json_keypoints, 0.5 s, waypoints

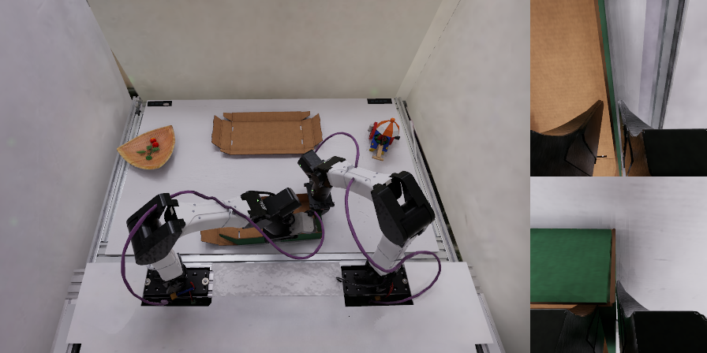R 223 -145 3, 5 3 -100, 9 -100 -3, 8. L 130 -12 34, 0 -43 -90, -100 -2 0, 20. Camera -181 18 937, 51 1 -86, 0 -100 -1
{"right": {"points": [216.7, -148.4, 123.0, 221.8, -130.8, 3.5, 224.2, -158.9, 2.8]}, "left": {"points": [129.9, 39.2, 142.7, 110.3, -12.3, 34.3, 150.4, -11.5, 34.1]}}

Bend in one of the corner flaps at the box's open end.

{"right": {"points": [214.6, -151.6, 123.0, 219.3, -142.5, 3.1, 220.9, -162.4, 3.3]}, "left": {"points": [112.3, 68.9, 208.4, 100.0, 19.0, 98.1, 139.2, 28.7, 96.7]}}
